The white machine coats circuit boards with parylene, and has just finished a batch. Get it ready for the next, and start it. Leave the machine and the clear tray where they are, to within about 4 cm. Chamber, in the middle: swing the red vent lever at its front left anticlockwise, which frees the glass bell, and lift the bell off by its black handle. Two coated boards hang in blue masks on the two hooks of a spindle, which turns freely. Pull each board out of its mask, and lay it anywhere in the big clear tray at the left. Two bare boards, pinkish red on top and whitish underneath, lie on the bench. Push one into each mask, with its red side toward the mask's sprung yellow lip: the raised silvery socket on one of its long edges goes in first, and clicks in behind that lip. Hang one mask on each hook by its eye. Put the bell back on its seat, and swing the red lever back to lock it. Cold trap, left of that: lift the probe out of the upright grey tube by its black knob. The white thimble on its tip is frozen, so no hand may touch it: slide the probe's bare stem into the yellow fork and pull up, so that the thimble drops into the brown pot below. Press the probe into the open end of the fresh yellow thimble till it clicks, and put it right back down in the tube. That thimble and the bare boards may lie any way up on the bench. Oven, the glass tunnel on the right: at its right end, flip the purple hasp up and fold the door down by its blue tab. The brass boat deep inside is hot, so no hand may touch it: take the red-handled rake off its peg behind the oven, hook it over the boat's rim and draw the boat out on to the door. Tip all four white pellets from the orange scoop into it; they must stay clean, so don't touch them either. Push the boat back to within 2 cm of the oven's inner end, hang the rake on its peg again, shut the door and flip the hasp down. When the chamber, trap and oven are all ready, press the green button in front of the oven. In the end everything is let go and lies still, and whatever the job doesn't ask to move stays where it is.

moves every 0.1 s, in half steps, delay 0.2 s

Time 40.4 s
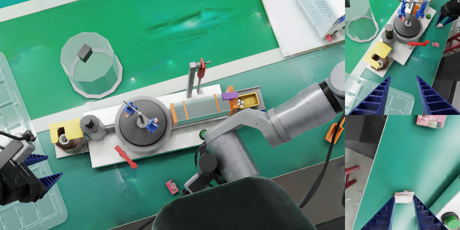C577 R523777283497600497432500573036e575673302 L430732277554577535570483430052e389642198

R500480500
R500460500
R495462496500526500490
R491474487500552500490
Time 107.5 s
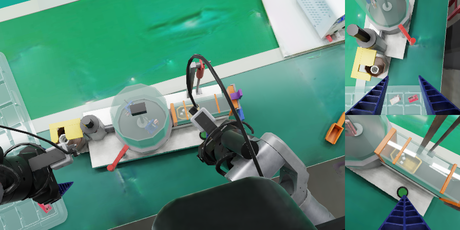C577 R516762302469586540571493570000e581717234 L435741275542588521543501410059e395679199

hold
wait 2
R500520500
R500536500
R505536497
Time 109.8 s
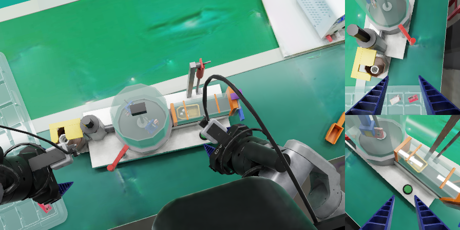C577 R517756298452579538558496581039e599709234 L435741275542588521543501410059e395679199

hold
hold
hold
hold
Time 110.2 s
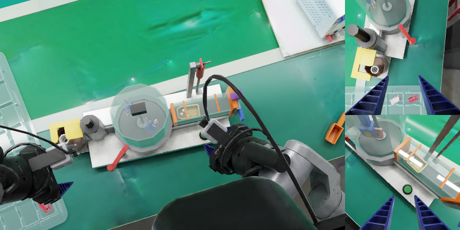C577 R517756298452579539558496581040e599709234 L435741275542588521543501410059e395679199

hold
hold
hold
hold
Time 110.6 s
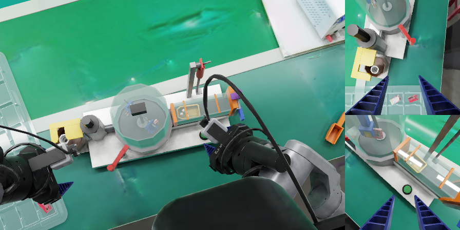C577 R517756298452579539558496581040e599709234 L435741275542588521543501410059e395679199

hold
hold
hold
hold
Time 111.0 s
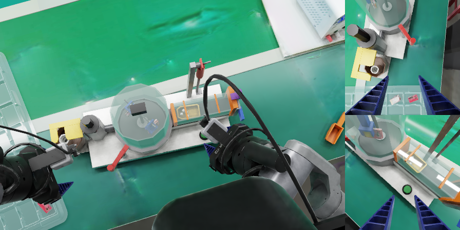C577 R517756298452579539558496581040e599709234 L435741275542588521543501410059e395679199

done
